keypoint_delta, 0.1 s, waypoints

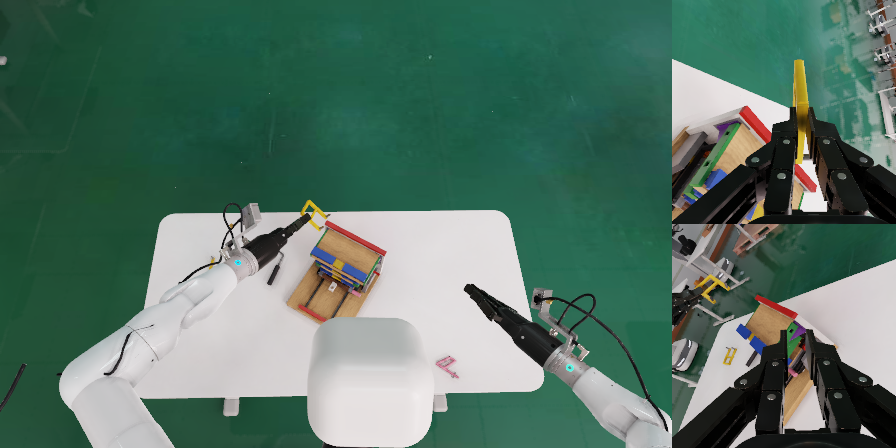R 346 1070 396, -57 32 76, 71 65 25, 15. L -67 1094 604, 54 43 73, 63 -78 -1, 8. Camera 1393, 1 88 47, 100 -1 0

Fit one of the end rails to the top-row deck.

R499500499497497500503503502 L496517500493503504499488509
